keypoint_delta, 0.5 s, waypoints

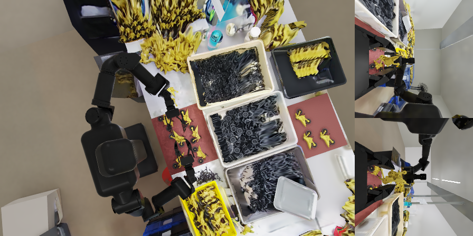R 22 1348 -17, -30 -11 95, 95 0 30, 50. L 12 1300 27, 31 0 -95, -95 0 -31, 55. Camera 1511, 0 100 9, 100 0 0

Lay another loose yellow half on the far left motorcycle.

R538460462526635485501622479 L486492606485602521485637537
